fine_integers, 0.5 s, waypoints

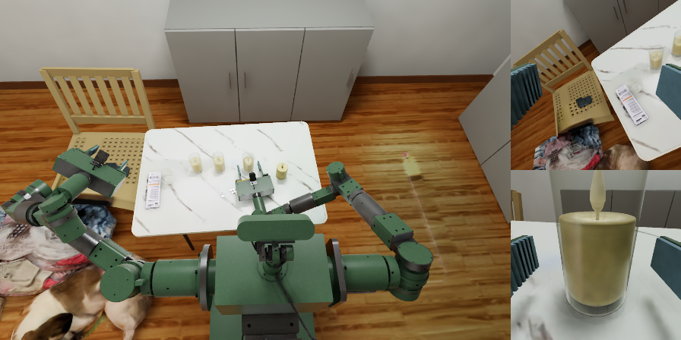R 540 51 39, 98 21 -6, 21 -98 1, 86. L 337 464 440, 81 -2 -59, -33 -84 -43, 86. Camera -178 49 1212, 51 -2 -86, -3 -100 1
54041,5119,3858,-21778,-2359,-20563,8584,33690,46356,44009,-24971,7478,-12710,8600

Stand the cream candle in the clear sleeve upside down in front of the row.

55776,5310,3083,-21742,-2348,-20515,8584,33701,46339,44027,-24981,7479,-12718,8600
